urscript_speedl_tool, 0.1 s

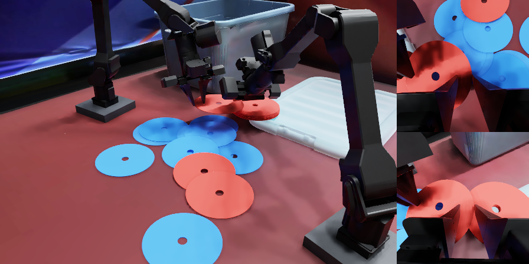R 126 414 949, -35 71 61, 92 15 36, 26. L 0 410 922, 22 93 -31, -94 11 -32, 26. Camera 499, 0 49 87, 100 0 0

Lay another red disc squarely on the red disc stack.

speedl(in_tool([0.018, 0.252, -0.040, -0.10, 0.07, 0.14]), a=5) # right
rq_move(179) # right
speedl(in_tool([-0.030, -0.257, 0.021, -0.10, 0.04, 0.10]), a=5) # left
rq_move(179) # left
